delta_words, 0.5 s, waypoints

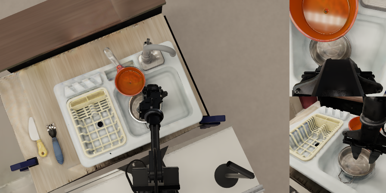R 17 1345 204, -1 100 1, 85 1 53, 26. Camera 1444, 0 99 17, 100 0 0

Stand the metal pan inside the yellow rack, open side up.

R right 20 down 13 away 4 cw 21 close 1
